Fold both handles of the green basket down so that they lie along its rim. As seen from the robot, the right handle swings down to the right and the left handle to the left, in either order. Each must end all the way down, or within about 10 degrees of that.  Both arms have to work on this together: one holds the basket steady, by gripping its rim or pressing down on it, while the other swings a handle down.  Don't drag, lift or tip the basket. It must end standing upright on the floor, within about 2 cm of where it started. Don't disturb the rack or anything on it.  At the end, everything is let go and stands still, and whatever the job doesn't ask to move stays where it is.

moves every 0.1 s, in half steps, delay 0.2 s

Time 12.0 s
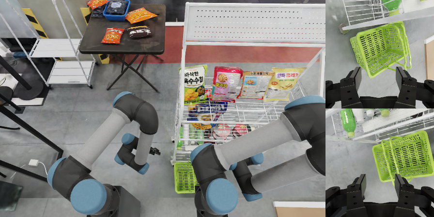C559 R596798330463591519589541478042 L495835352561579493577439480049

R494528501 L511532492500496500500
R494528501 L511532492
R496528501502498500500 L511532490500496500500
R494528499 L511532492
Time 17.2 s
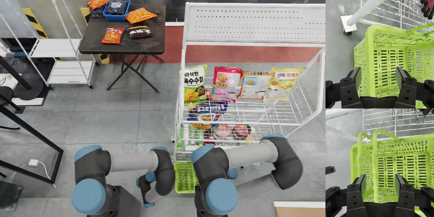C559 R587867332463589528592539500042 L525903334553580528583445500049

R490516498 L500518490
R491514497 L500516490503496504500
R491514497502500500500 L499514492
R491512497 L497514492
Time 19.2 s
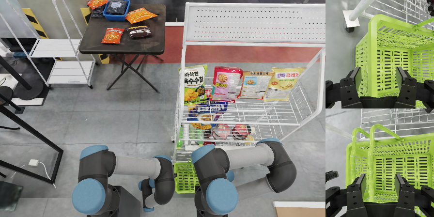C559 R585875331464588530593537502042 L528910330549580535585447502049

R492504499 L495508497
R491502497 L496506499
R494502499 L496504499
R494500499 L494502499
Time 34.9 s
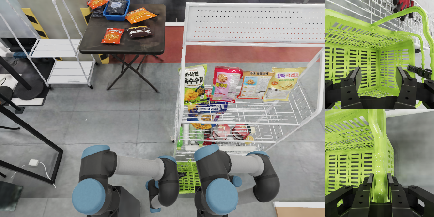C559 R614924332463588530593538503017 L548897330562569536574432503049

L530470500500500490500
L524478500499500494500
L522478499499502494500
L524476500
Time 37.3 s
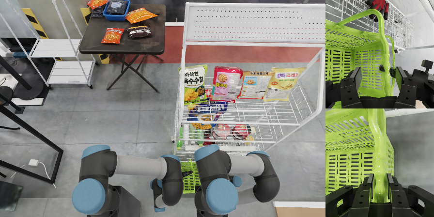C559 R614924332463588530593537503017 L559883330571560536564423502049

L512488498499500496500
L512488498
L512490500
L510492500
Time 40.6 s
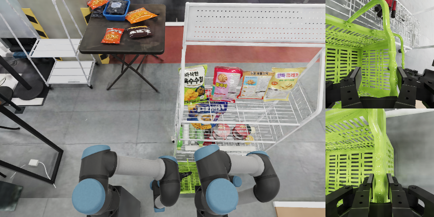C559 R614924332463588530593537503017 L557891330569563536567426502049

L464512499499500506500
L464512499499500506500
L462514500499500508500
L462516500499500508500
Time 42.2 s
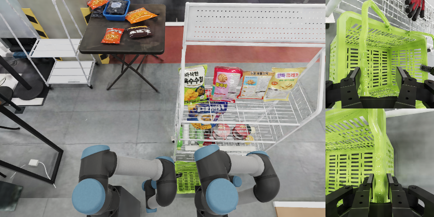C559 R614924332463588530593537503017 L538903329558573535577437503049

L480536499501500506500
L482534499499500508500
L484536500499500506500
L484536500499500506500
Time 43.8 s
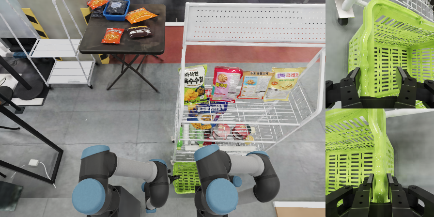C559 R614924332463588530593537503017 L534919329552578535582443503049

L492514499
L492514499
L492512499
L492510499
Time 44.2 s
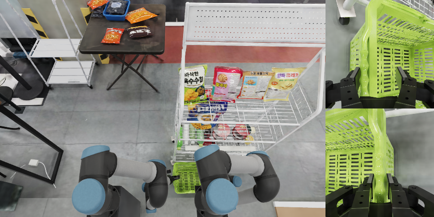C559 R614924332463588530593537503017 L534921329551578535583444503049

L490510500
L490510500
L490510500
L490510500
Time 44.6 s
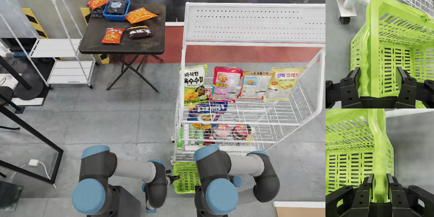C559 R614924332463588530593537503017 L534922329551578535583444503049

L488510500
L488510500
L488510500
L490510500499500504500
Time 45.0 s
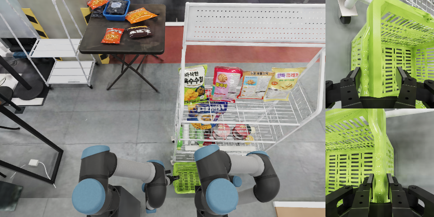C559 R614924332463588530593537503017 L534923329551578535583444503049

L488510500
L490510500
L492508501
L492506501
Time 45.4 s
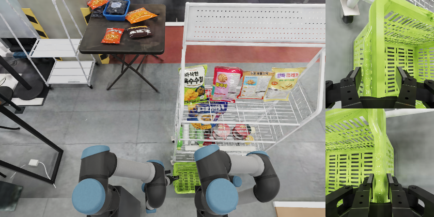C559 R614924332463588530593537503017 L533924329550579535584445503049

L492504499
L492504499
L492504499
L492504501
L492504501
L492504499
L492504499
L492504499
L492504501
L492504499
L492504499
L492504499
L492504501
L492504499
L494502501
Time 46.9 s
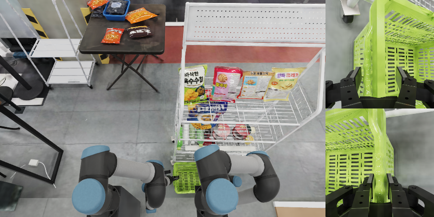C559 R614924332463588530593537503017 L533925329550579535584445503049

L494502499
L494502501
L496502501
L496502501
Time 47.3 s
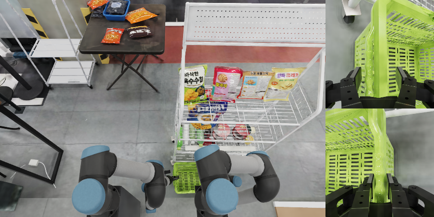C559 R614924332463588530593537503017 L533925329550579535584446503049

L496502499
L496502499
L496502499
R500500500500500500525 L492496499
R500500500500500500525 L488488500
R500498500500500500525 L486482500
R502498500500500500516 L490480500
R506486499 L494484501
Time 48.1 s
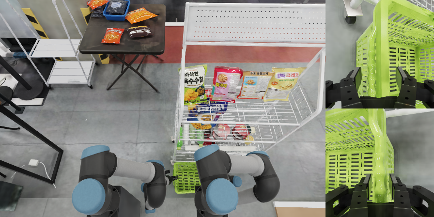C559 R614924332463588530593537503032 L531924329550579535584446503049

R512476500 L496486501
R516468502 L498490502
R516470502 L498490500
R514472502 L500490502
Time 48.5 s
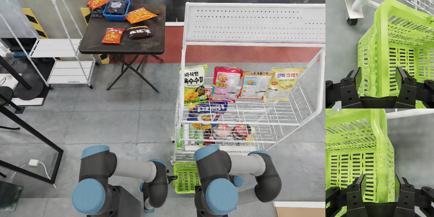C559 R615921332463588530592538503042 L530921329550579535584446503049

R514472500 L500482500
R516470500 L500476500
R516468500 L498472500
R518468501 L498472500
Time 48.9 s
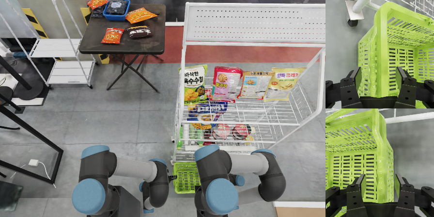C559 R617916332463588530592538503042 L529919329550579535584446503049

R516470502 L498472502
R516470502 L500470502
R516468500 L500470502
R518468499 L500470500
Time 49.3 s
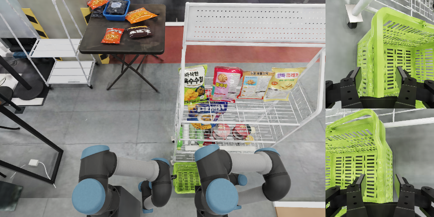C559 R619911332463588530592538503042 L528914329550579535584446503049

R518468499 L500472500
R516470500 L500472500
R512480500 L502480500
R508490499 L502490502
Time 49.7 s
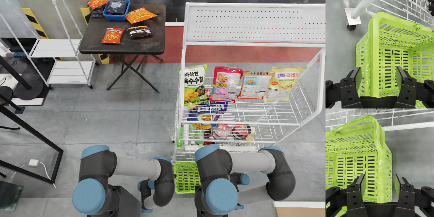C559 R621906332463588530592538503042 L527910329550579535584446503049

R504498499 L504498501
L504498501
hold
hold
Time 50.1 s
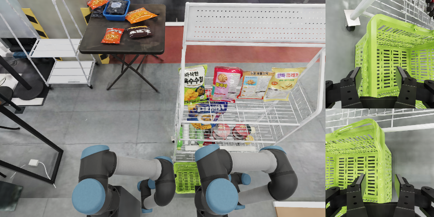C559 R622903332463588530592538503042 L527908329550579535584446503049

hold
hold
hold
hold
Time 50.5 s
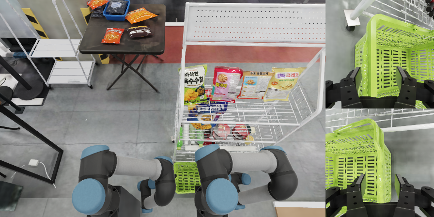C559 R622903332463588530593538503042 L527908329550579535584446503049

hold
hold
hold
hold
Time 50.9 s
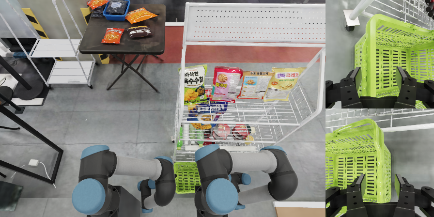C559 R622903332463588530593537503042 L527908329550579535584446503049

hold
hold
hold
hold
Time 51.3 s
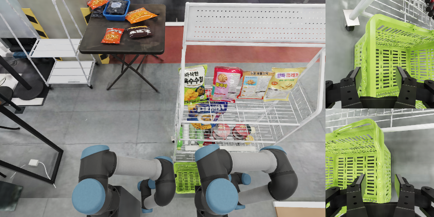C559 R622903332463588530593537503042 L527908329550579535584446503049

done
